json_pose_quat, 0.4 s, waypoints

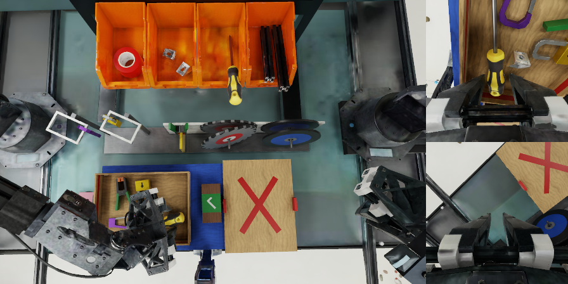R -209 -285 241, -20 17 -96, 66 76 0, 20. L -230 82 110, 7 -26 -96, 96 27 0, 37. Camera -147 -6 682, 16 -2 -99, -2 -100 2
{"right": {"position": [-0.209, -0.285, 0.241], "rotation": [0.124, -0.347, -0.928, -0.047], "gripper": 0.020}, "left": {"position": [-0.230, 0.082, 0.110], "rotation": [0.106, 0.599, 0.789, -0.082], "gripper": 0.037}}

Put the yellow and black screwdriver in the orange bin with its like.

{"right": {"position": [-0.209, -0.284, 0.240], "rotation": [0.123, -0.348, -0.928, -0.047]}, "left": {"position": [-0.231, 0.080, 0.119], "rotation": [0.107, 0.597, 0.791, -0.082], "gripper": 0.000}}
